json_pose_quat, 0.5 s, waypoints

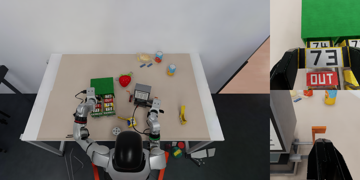R 392 -156 123, 93 -18 -33, -20 -98 0, 0. L 397 266 139, 73 12 -67, 15 -99 -1, 62. Camera -108 -15 1107, 51 1 -86, 5 -100 2
{"right": {"position": [0.392, -0.156, 0.123], "rotation": [0.057, 0.812, -0.080, 0.576], "gripper": 0.000}, "left": {"position": [0.397, 0.266, 0.139], "rotation": [0.036, -0.911, -0.066, -0.405], "gripper": 0.062}}

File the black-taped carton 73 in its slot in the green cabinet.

{"right": {"position": [0.392, -0.155, 0.122], "rotation": [0.055, 0.811, -0.075, 0.577]}, "left": {"position": [0.398, 0.267, 0.112], "rotation": [0.038, -0.922, -0.068, -0.380], "gripper": 0.058}}
